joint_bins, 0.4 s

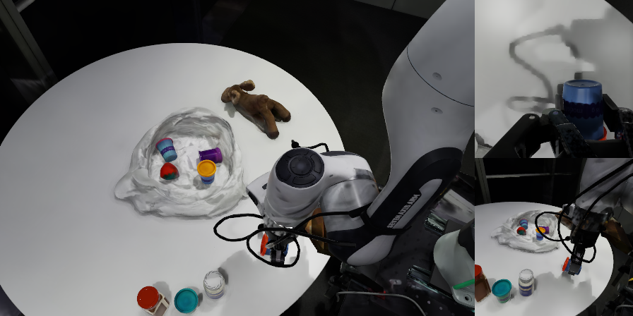R joints 11 14 11 -153 -16 168 15, 374 179 67, 1 0 -100, -37 93 0, 43. Camera 304 468 866, 28 -47 -84, -86 -51 0

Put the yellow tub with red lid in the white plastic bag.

129 127 127 127 129 128 127 9
